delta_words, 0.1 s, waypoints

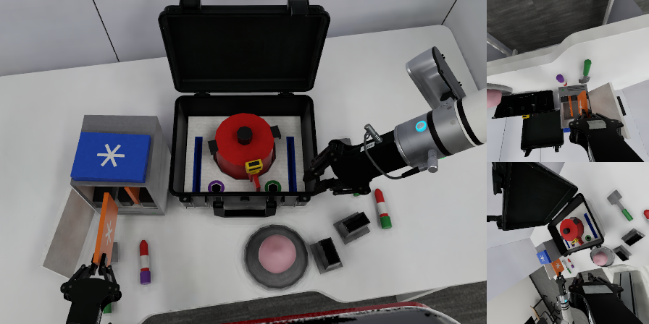R 108 574 236, -70 71 -4, 66 62 -43, 21. L -240 717 147, -1 34 94, -100 -7 2, 8. Camera 827, 0 91 42, 100 0 0

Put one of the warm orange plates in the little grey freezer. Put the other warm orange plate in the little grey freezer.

R right 0 tipaway 0 open 1 L left 1 down 3 away 27 tipaway 0 close 8
